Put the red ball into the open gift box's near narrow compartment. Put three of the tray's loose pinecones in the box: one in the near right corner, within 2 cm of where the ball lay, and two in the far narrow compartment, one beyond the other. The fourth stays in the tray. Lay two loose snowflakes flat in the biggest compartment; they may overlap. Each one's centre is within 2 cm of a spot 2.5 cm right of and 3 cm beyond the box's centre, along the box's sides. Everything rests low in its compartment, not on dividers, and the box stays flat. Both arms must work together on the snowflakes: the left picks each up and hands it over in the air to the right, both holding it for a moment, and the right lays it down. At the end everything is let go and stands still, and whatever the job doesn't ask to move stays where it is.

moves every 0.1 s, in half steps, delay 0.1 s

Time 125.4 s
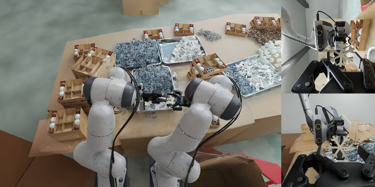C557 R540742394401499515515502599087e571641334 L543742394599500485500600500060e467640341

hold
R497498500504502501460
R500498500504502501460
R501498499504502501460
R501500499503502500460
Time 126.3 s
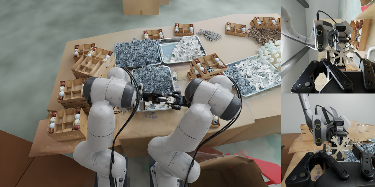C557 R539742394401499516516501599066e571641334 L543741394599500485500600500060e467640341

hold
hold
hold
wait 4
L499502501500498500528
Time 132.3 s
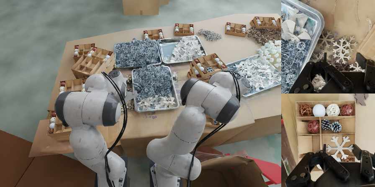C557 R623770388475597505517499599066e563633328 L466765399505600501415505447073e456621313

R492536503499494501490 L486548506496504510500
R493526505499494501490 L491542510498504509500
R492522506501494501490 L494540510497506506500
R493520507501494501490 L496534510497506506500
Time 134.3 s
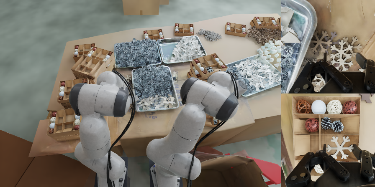C557 R622775388475597504515500599066e564636331 L464778400500600500414500448073e463627324

L500496497
L500496497
L500496497
L500496497
L500496497
L500496497
L501496496
L501496496
L501496496
L501496496
L501498496
L501498496
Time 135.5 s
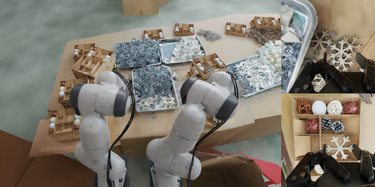C557 R622775388475597504514500599066e564636331 L464778400500600500414500448073e463627324

L501500496
hold
hold
hold
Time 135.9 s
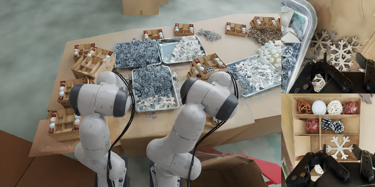C557 R622775388475597504514500599066e564636331 L464778400500600500415500448073e462627324

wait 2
R500504500 L500506500498500496500
R501506501 L497512500498500493500
R503510500 L494516500498500490500
R504514501 L490522502499502489500
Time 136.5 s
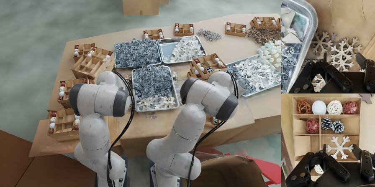C557 R622775388475597504514500599066e564636331 L465778400502600500415502448073e462627324

R504514501 L492520503498502493500
R506518500 L492522503
R506520500 L496524504499502499500
R506520500 L497526506
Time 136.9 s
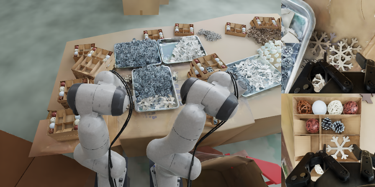C557 R622776388475597503514500599066e564636331 L464779399507600499415506448073e460627325

R508522500 L497528506
R508518500 L495528509
R510516501 L494528510
R511514502 L494524513
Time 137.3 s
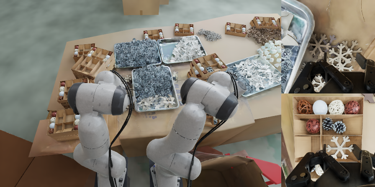C557 R621777387474596503514501599066e565636332 L464781398508600498415506448073e460627326

R510512504 L495520514
R510512504 L494518516
R510512504 L494516516
R510510504 L495514514
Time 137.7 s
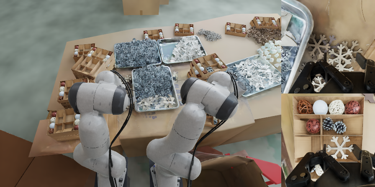C557 R621778387474596503514501599066e565636332 L464782398508600499415506448073e461628327

R510508504 L498512511
R507506504 L499506507
R504502504 L500502503
R500500506
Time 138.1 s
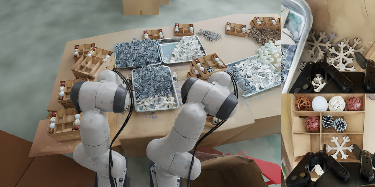C557 R623779387475597503514500599066e565637332 L463784400507600499415505448073e461629329

R499498504
L500496497
L500496497
L500496497
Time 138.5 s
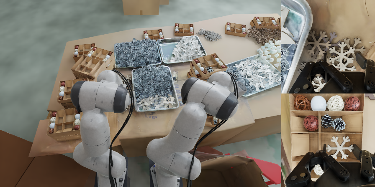C557 R623779388475597504514500599066e566637332 L463784400507600499415505448073e461630330

L501496499
L501496499
L501496499
L501496499
L501496499
L501496499
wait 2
L501500496
L500500494
L500500494
L500500494
L500500497
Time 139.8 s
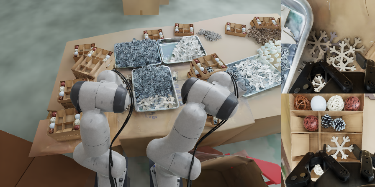C557 R623779388475597504514500599066e566637332 L463784400507600499415506448073e461629329

hold
hold
hold
R499500499499500501514 L501500499500500500460
R499500499499500501505 L500500500500500500460
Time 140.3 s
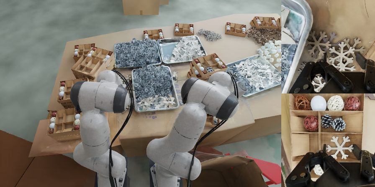C557 R623779388475597504514500599066e566637332 L463784400507600499415506448071e461629329

R499500499499500501505 L500500500500500500460
L500502500500500500460
L500502500500500500460
L500502500500500500460
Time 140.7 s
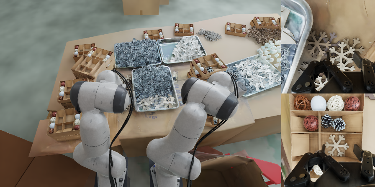C557 R623779388475597504514500599071e566637332 L463784400507600499415506448060e461629329

hold
hold
hold
hold
hold
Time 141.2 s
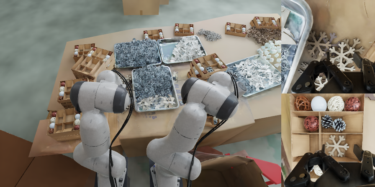C557 R623779388474597504514500599071e566637332 L463784400507600499415506448060e461629329

hold
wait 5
R500494497 L499492501
R498488496 L499482501
R497480495 L499466501
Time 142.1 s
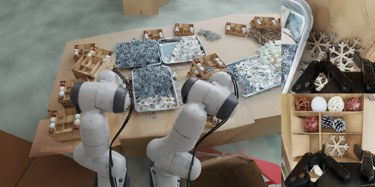C557 R623779388474597503514500599071e566637332 L464784400507600499415506448060e461629329

R496472496 L500450500
R496458496 L500424497
R497448497 L500404492
R498452496 L501412487
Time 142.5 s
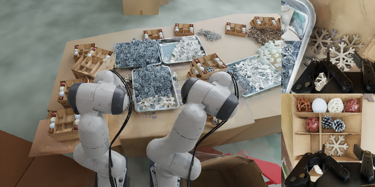C557 R623776388474597503514501599071e565636331 L463778402507600501414507450060e460627325

R494430497503500503517 L510402482498498496490
R489412498502500504517 L519396479498498493490
R462412501505500518514 L543408476499504480490
R438420504507500531505 L564420477503508470490
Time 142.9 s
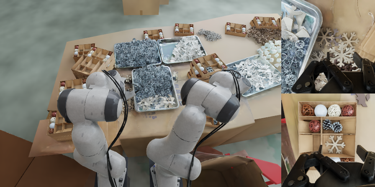C557 R622767388472596503514501599085e564633328 L465765402511599501414510451060e456622316

R417440503508500542500 L581442476506512460490
R408458507511502548500 L591460476507516453490
R404470511513500552500 L595472478509518451490
R404474514514498553500 L595474480509518451490
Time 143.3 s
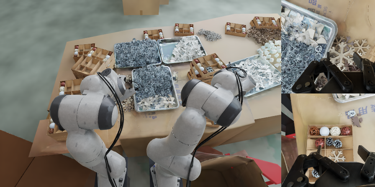C557 R610758387453588504515503599087e563631324 L476757400531595504415529456060e453620309

R406476518516498552500 L597474485510520453490
R409478521516498552500 L598472486510520453490
R411480522516500552500 L599470492510520450490
R412482521516500552500 L599470494510520450490
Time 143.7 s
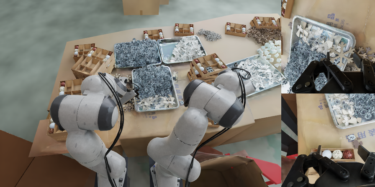C557 R595753388430572507515504599087e566632324 L490754398554584505422552465060e454620309

R413482522516500552500 L596474500510520450490
R413482522517500553500 L594478503511518451490
R413482522516502554500 L591482506510518453490
R413482522514502553500 L590484508509518451490
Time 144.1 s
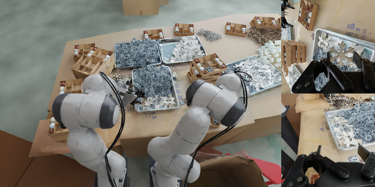C557 R580748389414549510513504599087e569635326 L505750395574567504436573476060e455620311

R415484520514502553500 L590484508509520451490
R415484520516504552500 L590484508510520450490
R418484520516504549500 L590486508510520450490
R419486519514506547500 L591488506509518451490
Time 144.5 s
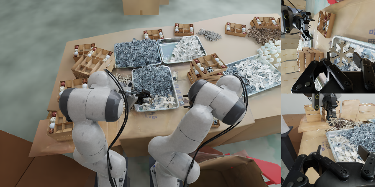C557 R566744390403523510512504599087e573640330 L518746394589546500455588486060e458624319

R426490517512506538500 L588490506509518451490
R437496516511508526500 L583492507507518456490
R454500513509508516500 L563498508505514464490
R465500512508508509500 L551500508503514470490
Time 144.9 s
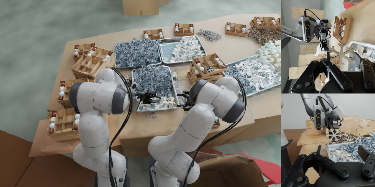C557 R555742392401504511511504599087e576644333 L531743394597523495476597495060e461629328

R472500510507508504500 L544498507501512474490
R475500510506508503500 L539496505502510477490
R476502508507508501500 L534496504502510480490
R478502507507508501500 L527498503501508484490
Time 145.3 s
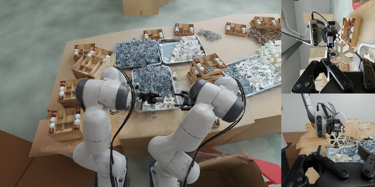C557 R552741392401500511511503599087e575644334 L538742394599511491488599498060e463634335

R476504508506508500500 L523500502499508486490
R474504509506506500500 L520500502498506487490
R471504509507506498500 L518500500498506487490
R469506510505506497500 L518500500498508487490
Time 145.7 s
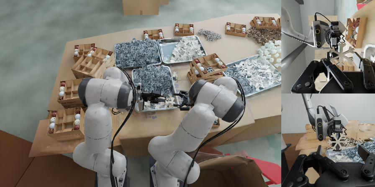C557 R550741392401499511511503599087e575644334 L541741394599505489495600501060e464636338

R472506510505508497500 L514502499498506490490
R479508508504508496500 L509504502497506492490
R483508507505508494500 L504504501497504495490
R488508508505508494500 L501504501496504496490
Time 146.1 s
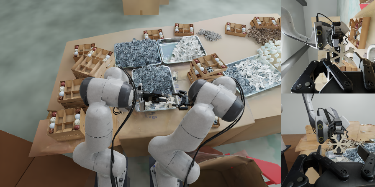C557 R548741393401497510510503599087e575644334 L543741394599502488498600502060e465638340

R488508508505508494500 L501502499494504497490
R488508508505508494500 L501502499494504497490
R489508506504506493500 L501504499496504499490
R492506503503504494500
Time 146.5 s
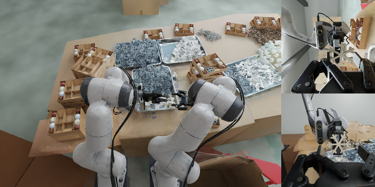C557 R547741393401498512512502599087e574644334 L544741394599501488500600501060e465639341

R497502500
hold
hold
L498498496
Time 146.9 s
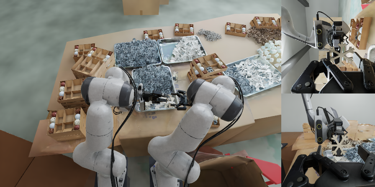C557 R546741394401500514514500599087e573643334 L544742395599500487500600500060e465640342

L498498496
L497498497
hold
hold
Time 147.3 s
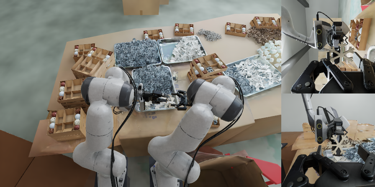C557 R546741393401500514514501599087e573642333 L544742394599500486500600500060e465640342

hold
hold
hold
hold
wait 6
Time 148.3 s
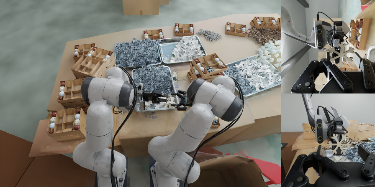C557 R546742393401500514514501599087e573643334 L543741394599500486500600500060e465639342

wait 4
R493500505501502501500
R483500507
R476502506503504503500
R475502504
R475504501
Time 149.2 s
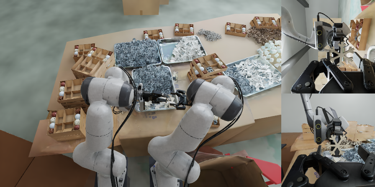C557 R545741395401498514514500599087e573643334 L543742394599500486500600500060e465639342

R477506498
R477504498
R479504497
R479502497
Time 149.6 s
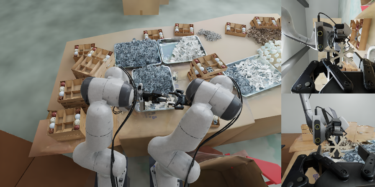C557 R542741396401497514514500599087e572643335 L543741394599500486500600500060e465639341

R483502495
R487502494
R490500494
R493500493
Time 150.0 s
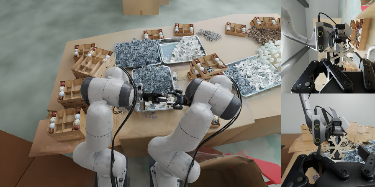C557 R540742396401497514514500599087e572643335 L543741394599500486500600500060e465639341

R494498495
R496496496
R497494497501502499460
R499494499500500500460
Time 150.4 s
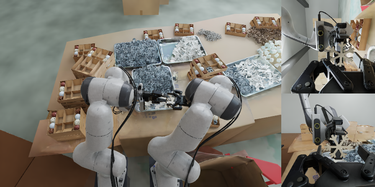C557 R540742395401498515516500599086e571642335 L543741394599500486500600500060e465639341

R500496500500500500460
R500500500500500500460
R501500501500500500460 L504502498
R501502501500500500460 L504502498
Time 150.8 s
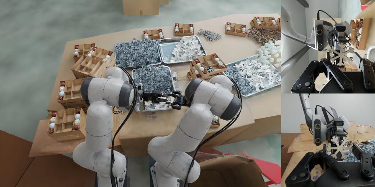C557 R539742395401498516516499599066e571642334 L543741394599500486499600500060e465639341

R501502501500500500460 L504502498
L504502498
L504502498
L504502498
L504502498
L504502498
L504502498
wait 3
L501502499500500500529
L501502499500500500529
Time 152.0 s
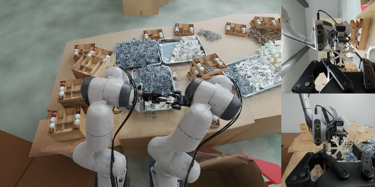C557 R540742395401498516516499599066e571642334 L543741394599501486499600500060e465639341

L501500499500500500529
L497500503500500500520
L491500510500498500510
L488500513
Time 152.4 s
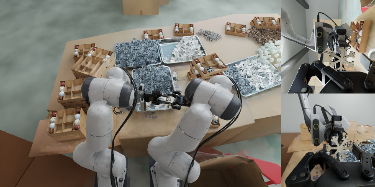C557 R539742395401498516516499599066e571642334 L545741393599500485500600499088e465639341

L488500513
L491500510
L495500509
L499500504
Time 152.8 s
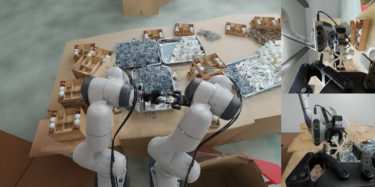C557 R539742395401498516516499599066e571642334 L544742394599501486499600499088e465639341

hold
hold
R524500494 L483500504
R545502492 L462500506
R573508487497500489490 L434500508
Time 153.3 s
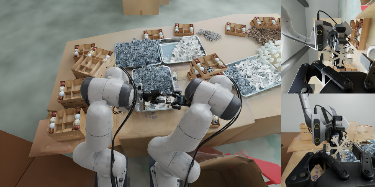C557 R540742396401499516516499599066e571642334 L543742395599501487499600500088e464639341

R593512483495498479490 L413498508
R576508484495498482490 L426494501
R576512487493498472490 L425494500
R576520487489496464490 L425494497500504497500
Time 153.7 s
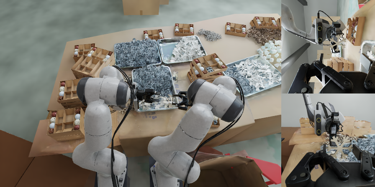C557 R552744394402507517517497598066e573642333 L532742397599502488498600500088e461639342

R557514490488496468490 L442494493500506497500
R565510491489498464490 L446494495500506494500
R572512489488498460490 L452492494500506494500
R557510487488498465490 L466494493501506496500
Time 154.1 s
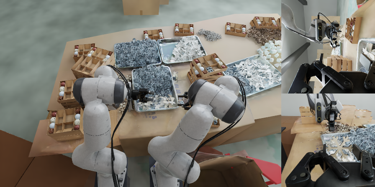C557 R563748394404523516516497599066e573640331 L522742398599502489498600500088e457639343

R564510488488498462490 L480496493500506497500
R570516487488500457490 L491498489500506497500
R556512488488500465490 L498496487501506496500
R562510488488500462490 L498496487500506494500
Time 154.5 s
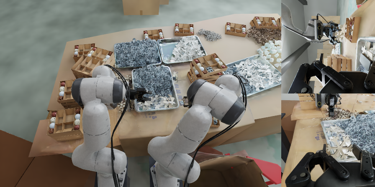C557 R573752393410541515515497599066e571638329 L519742399599502489498600500088e456639343

R570514485488500460490 L498496487500506494500
R557510487488500465490 L498500490500506497500
R563510486489500464490 L497502495
R571514486489500458490
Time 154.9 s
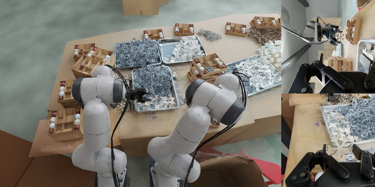C557 R583755392419557514515497599066e569635327 L519741398599501486499600499088e456640344

R557510487490500467490
R563510486489502464490
R571512483488502460490
R557510484490502467490
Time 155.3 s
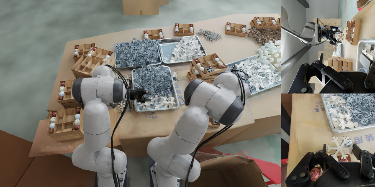C557 R594758392431571512514497599066e567634326 L519742398599500486500600499088e456640344

R560510484489502464490
R570514482489502461490
R554510481491502468490
R558510480491502465490
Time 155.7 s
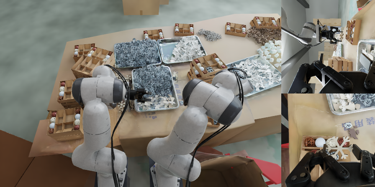C557 R605761391446583509513498599066e565633326 L519742398599500486500600500088e456640344

R567514479491504459490
R548508479491504468490
R540510479493502472490
R538512478493502472490
